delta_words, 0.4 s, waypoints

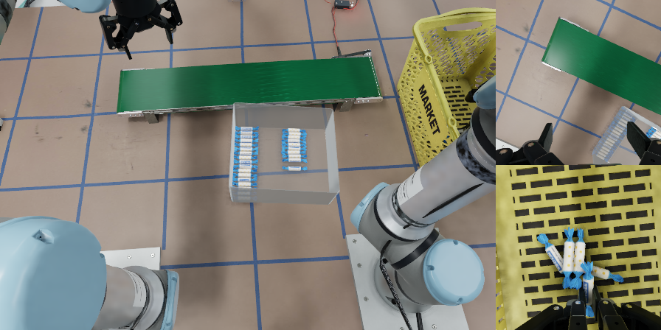R 601 874 435, 0 100 7, 100 0 -2, 12. L -210 554 503, -5 100 -2, 88 5 48, 89. Camera 897, -1 92 39, 100 1 0

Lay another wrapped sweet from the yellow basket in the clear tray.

R left 13 up 153 away 36 tipnear 2 close 11 L open 1
